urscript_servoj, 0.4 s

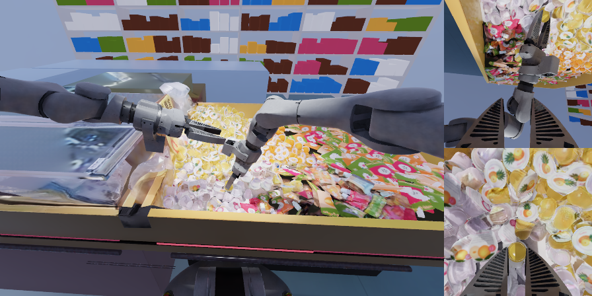R joints 15 -23 -102 -70 66 -53 25, 462 -11 42, 15 30 -94, 89 -45 0, 34. L joints -61 64 152 -107 94 10 43, 370 36 338, 18 -91 -36, 98 21 -5, 55. Base. Camera -119 26 610, 84 0 -55, 0 -100 0
servoj([0.2683, -0.4011, -1.7808, -1.2259, 1.1527, -0.9194, 0.4434]) # right
rq_move(182) # right
servoj([-1.0620, 1.1239, 2.6567, -1.8679, 1.6348, 0.1806, 0.7465]) # left
rq_move(139) # left
set_base([0.000, 0.000, 0.0000])

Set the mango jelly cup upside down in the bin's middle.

servoj([0.2538, -0.3934, -1.7849, -1.2111, 1.1470, -0.9059, 0.4425]) # right
rq_move(187) # right
rq_move(136) # left
set_base([0.000, 0.000, -0.0002])
